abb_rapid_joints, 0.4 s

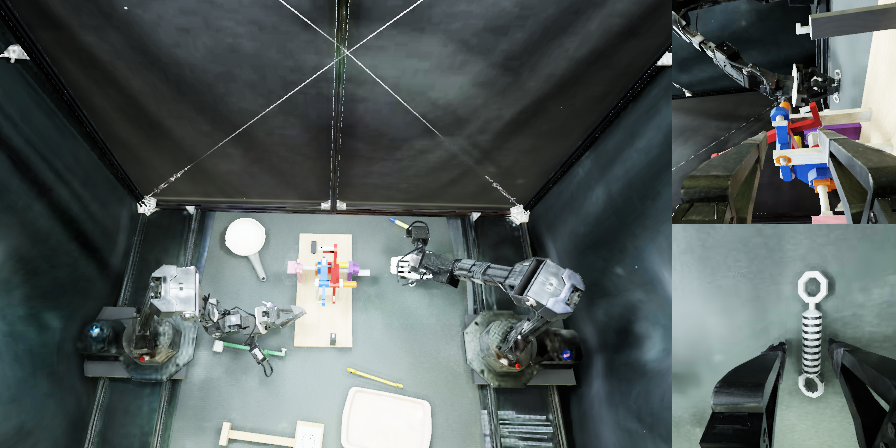R joints -37 5 43 -20 35 72, 220 -237 16, 26 0 -97, -3 -100 -1, 30. L joints 9 26 66 0 -94 96, 71 78 114, 15 -99 4, 9 -2 -100, 39. Camera -218 11 1249, 43 -1 -90, 2 -100 2
T_ROB_R: MoveAbsJ [-37.1,4.7,42.7,-20.5,34.6,71.9], vmax, fine, tool0;
T_ROB_R: g_MoveTo 29.7;
T_ROB_L: MoveAbsJ [9.0,26.1,65.8,0.2,-94.0,96.0], vmax, fine, tool0;
T_ROB_L: g_MoveTo 39.4;

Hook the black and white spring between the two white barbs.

T_ROB_R: MoveAbsJ [-37.2,5.0,43.3,-20.7,34.4,72.1], vmax, fine, tool0;
T_ROB_R: g_MoveTo 30.3;
T_ROB_L: g_MoveTo 40.4;
